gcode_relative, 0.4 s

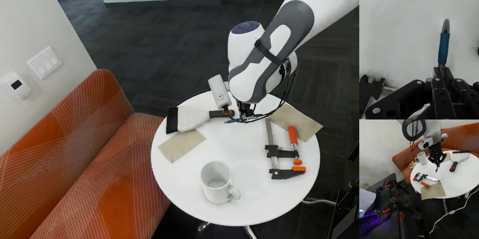R 574 5 81, 2 -1 -100, 63 -77 2, 9. Camera 365 530 707, 49 -49 -72, -83 -52 -20

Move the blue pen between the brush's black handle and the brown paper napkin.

G91 G1 X14.8 Y-57.2 Z-4.1 A0.2 B0.1 C-4.6 S0.2
